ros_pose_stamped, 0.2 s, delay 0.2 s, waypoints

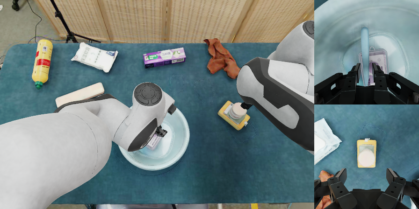R 553 -301 197, 0 0 -100, -79 62 0, 75. L 454 31 58, 0 0 -100, -58 -82 0, 24. Camera 244 -9 852, 37 3 -93, 9 -100 0
right_pose: {position: {x: 0.5530, y: -0.3009, z: 0.1969}, orientation: {x: -0.437, y: 0.899, z: -0.001, w: 0.001}}
right_gripper: {position: 0.0753}
left_pose: {position: {x: 0.4537, y: 0.0311, z: 0.0577}, orientation: {x: 0.953, y: -0.303, z: 0.000, w: 0.001}}
left_gripper: {position: 0.0238}

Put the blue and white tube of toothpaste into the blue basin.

right_pose: {position: {x: 0.5538, y: -0.3013, z: 0.1962}, orientation: {x: -0.435, y: 0.900, z: -0.003, w: -0.001}}
right_gripper: {position: 0.0750}
left_pose: {position: {x: 0.4537, y: 0.0311, z: 0.0727}, orientation: {x: 0.952, y: -0.306, z: -0.003, w: 0.002}}
left_gripper: {position: 0.0231}
